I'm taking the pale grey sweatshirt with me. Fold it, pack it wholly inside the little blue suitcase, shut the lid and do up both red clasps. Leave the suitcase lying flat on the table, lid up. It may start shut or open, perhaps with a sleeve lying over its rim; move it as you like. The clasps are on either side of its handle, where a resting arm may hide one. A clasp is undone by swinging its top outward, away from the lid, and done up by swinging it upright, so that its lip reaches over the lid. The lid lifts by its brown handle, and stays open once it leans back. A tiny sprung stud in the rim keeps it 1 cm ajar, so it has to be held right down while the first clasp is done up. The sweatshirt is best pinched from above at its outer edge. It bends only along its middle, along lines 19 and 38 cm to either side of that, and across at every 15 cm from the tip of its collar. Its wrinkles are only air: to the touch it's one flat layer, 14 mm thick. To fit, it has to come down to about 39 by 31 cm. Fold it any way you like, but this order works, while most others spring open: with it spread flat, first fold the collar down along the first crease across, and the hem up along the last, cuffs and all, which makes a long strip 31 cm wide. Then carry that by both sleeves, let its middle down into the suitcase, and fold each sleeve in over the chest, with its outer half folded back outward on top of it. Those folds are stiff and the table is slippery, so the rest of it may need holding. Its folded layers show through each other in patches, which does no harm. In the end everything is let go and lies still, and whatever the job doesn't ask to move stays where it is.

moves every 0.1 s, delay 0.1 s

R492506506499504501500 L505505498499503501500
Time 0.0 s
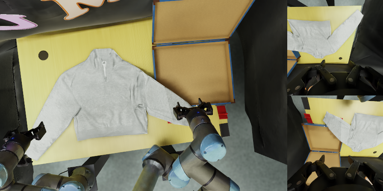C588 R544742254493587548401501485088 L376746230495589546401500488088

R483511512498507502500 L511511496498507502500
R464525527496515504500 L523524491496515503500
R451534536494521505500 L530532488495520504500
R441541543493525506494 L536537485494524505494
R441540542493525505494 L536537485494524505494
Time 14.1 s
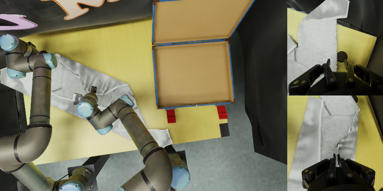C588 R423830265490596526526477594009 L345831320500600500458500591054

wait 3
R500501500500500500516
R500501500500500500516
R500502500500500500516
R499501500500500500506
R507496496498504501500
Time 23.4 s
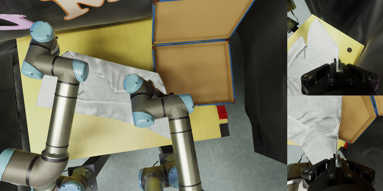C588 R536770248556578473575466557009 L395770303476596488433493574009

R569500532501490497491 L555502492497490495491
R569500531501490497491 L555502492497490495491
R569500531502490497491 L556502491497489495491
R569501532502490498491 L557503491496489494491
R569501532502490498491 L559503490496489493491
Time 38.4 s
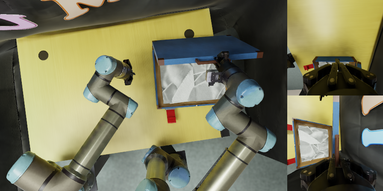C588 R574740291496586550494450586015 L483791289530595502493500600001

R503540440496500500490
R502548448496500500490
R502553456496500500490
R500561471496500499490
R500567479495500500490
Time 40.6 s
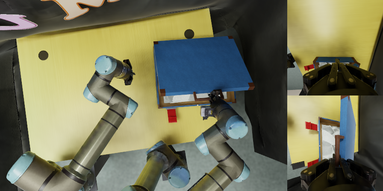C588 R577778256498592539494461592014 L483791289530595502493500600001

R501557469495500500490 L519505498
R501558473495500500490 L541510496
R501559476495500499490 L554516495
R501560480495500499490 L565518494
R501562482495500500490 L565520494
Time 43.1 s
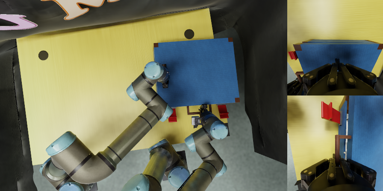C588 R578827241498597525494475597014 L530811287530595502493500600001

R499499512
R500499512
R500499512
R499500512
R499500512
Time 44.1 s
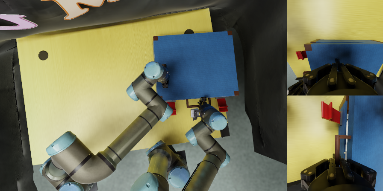C588 R577827251498597525494475597014 L530811287530595502493500600001

R499500512
R499500512
R499499512
R499499512
R500499512
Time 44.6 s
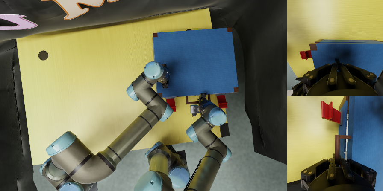C588 R577827255498597525494475597014 L530811287530595502493500600001

R500500512
R500499511
R499499511
R499499508
R499500508
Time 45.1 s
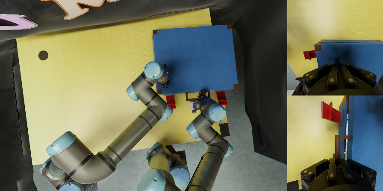C588 R577827260498597525494475597014 L530811287530595502493500600001

R500500507
R500499508
R500499507
R500499507
R500500506
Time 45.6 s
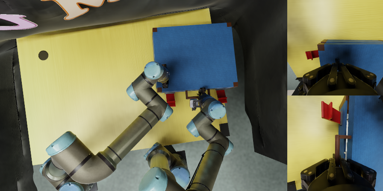C588 R576827262498597525494475597014 L530811287530595502493500600001

R500500506
R500499505
R499499505
R500499504
R499500504
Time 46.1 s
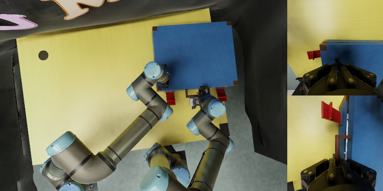C588 R576827264498597525494475597014 L530811287530595502493500600001

R500500504
R500499504
R500499504
R500499504
R499500504
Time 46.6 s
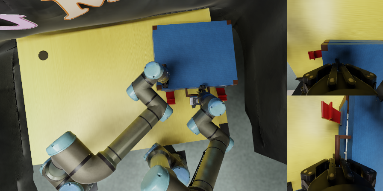C588 R576827265498597525494475597014 L530811287530595502493500600001

R500500504
R500499504
R500499504
R500499504
R500500503
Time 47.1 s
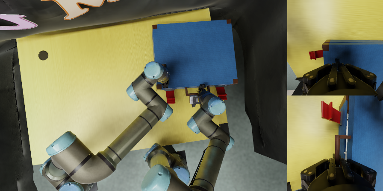C588 R576827267498597525494475597014 L530811287530595502493500600001

R500500502
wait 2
R500501500
R500504499
R500504499500500500516
R500504499500500500516
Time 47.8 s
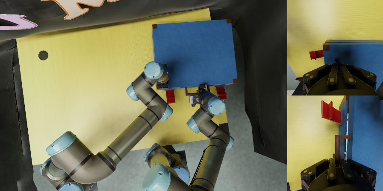C588 R576828267498597526494474596014 L530811287530595502493500600001

R500502499500500500516
R500500499500500500508
R501492497
R503485496
R509469495
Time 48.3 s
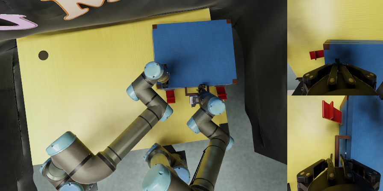C588 R577826266498597525494475597030 L530811287530595502493500600001

R513460494
R519469489501512507500
R523486485502524516500
R527503481502534523493
R527506482502536524493
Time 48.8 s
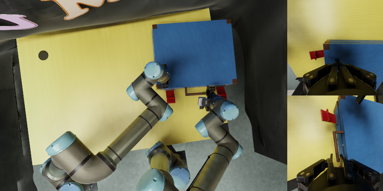C588 R585817261489595528520474594030 L530811287530595502493500600001

R527510481502537525490
R526510481502537525500
R528510480502538526493 L501503500
R528511481502538526500 L501506500
R527513484502537526494 L501514500
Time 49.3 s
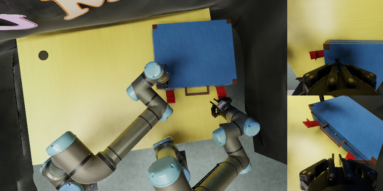C588 R598821252474586543577492564016 L530811287530595503493500600001

R526515489502535524500 L501522499
R523521501501531521500 L501521499
R522527511501528519500 L501516499
R518528516501523516500 L500511500
R516525514501521515500 L500509500
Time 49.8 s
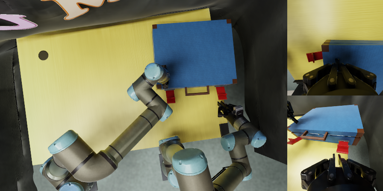C588 R608830253471576559596520521013 L531818286530595503493500600001

R510517509501514510500 L500507500
R507512506501510507500 L500505500
R503505502500504503500 L500504500
R501503501 L500503500
L499503500
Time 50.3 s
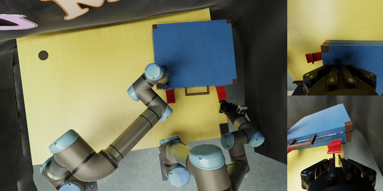C588 R612835255472572563595530507013 L531819286530595503493500600001

L499503500
L499502500
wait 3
R497497503 L499503500
R495494506 L500505500
R494484509494499499500 L500506500
R496477511489497498500 L499506500
R498472514483495498500 L499505500
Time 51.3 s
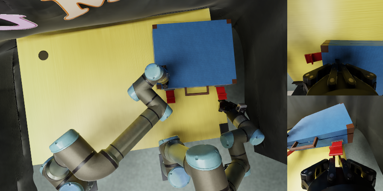C588 R610831258472577558595530507013 L531820286530595503493500600001

R499474516482494498500 L499504500
R499475521479493498500 L499504500
R498477524479493498500 L499503500
R497483527479494499500 L499503500
R497488527480494499500 L499502500
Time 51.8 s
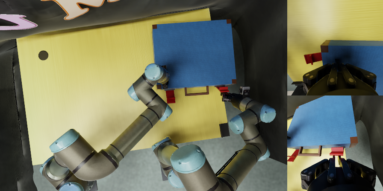C588 R609820267470591528595530507013 L531821286530595503493500600001

R498493521485496499500 L499502500
R499496514491497499500 L499502500
R499499506496499500500 L499502500
R500499505 L499502500
R500499503 L499502500
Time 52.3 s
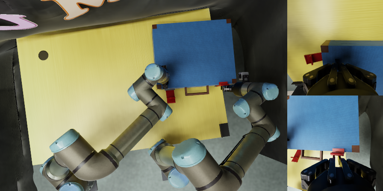C588 R609819273470594513595530507013 L531821286530595503493500600001

R500499502 L499502499
L499502499
L499502499
L499502500
L499502500
L499502500
L499502500
R497498494 L494491499
R495497487 L488481499
R489494470 L466466495499497503514
R485492459 L449458493499494504509
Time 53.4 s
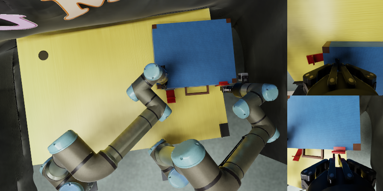C588 R607818269469594513595530507013 L527816286529596502492500600001

R465499454505498504500 L431460488498489507524
R448508457510496508500 L426467487498487508511
R433515460515494511491 L423471486497486510529
R432516461516494511491 L422471486497487510517
R431519470515494510490 L422471486497487510530
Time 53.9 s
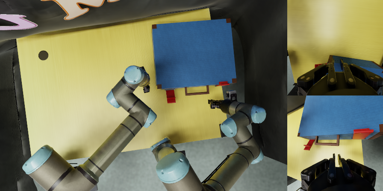C588 R584821250458587524590539518005 L494801280515599502474502596037

R431521478513495510500 L422471485498486509518
R429525491511496508500 L430474487498487508526
R427527497510496508500 L436476488498489508514
R431525503508497506500 L455483492498493506515
R438520504507497506500 L469488494499495504505
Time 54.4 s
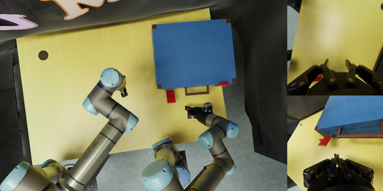C588 R552833245445575535583546531003 L464790274501600500457500590066

R450513506506498504497 L487495498
R456508508505498504497 L493497499
R472498509501499502497 L499498500
R482491509497500501500
R494482509493500499500
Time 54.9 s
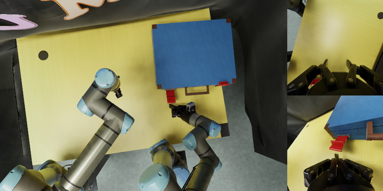C588 R535835248440571537580549535000 L461789274500600500455500589070

R497478510492500499500
R500475513490500499500
R499476515489500499500
R499478518488500499500
R498480519489500499500
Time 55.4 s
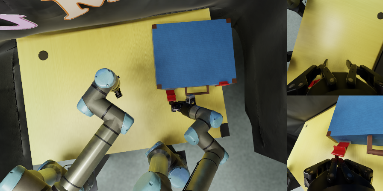C588 R534825254441577525581553527000 L461789274500600500455500589070

R498483522489500499500
R498485523489500499500
R498489524489500499500
R498492523490500499500
R498496518492500500500
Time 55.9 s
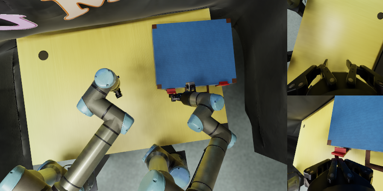C588 R533819264443581512582555518000 L461789274500600500455500589070

R499498513495500500500
R500499507
R500499504
R500499502
hold
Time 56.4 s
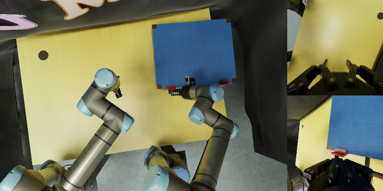C588 R533818268443582508582556515000 L461789274500600500455500589070

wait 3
R504494493
R508489485
R522473474501502494521
R532462469502503488521
R541451468504504481540
R543449469505505479533
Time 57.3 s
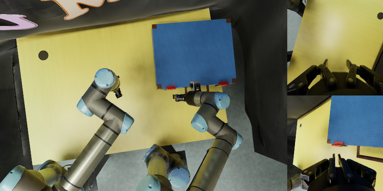C588 R543806257453588511588545514021 L461789274500600500455500589070

R540452474505505480540
R536457477504505483534
R524471485502503489528
R517479489502502492516
R507491495501500497506
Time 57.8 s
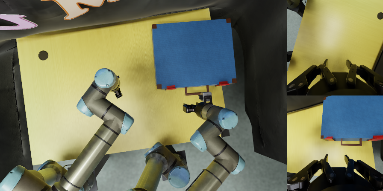C588 R556790249475595518597523510067 L461789274500600500455500589070

R504495497
hold
hold
hold
hold
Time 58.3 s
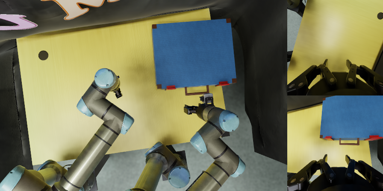C588 R558789248477596519597521510070 L461789274500600500455500589070

hold
hold
hold
hold
hold
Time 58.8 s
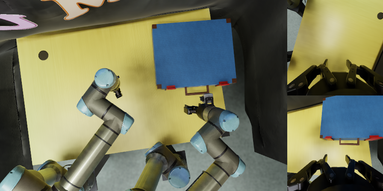C588 R558788248477596519597521510070 L461789274500600500455500589070

hold
hold
hold
hold
hold
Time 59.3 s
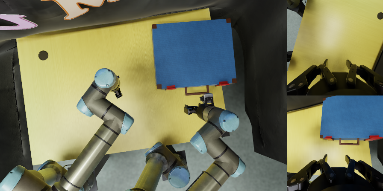C588 R558788248477596519597521510070 L461789274500600500455500589070

done
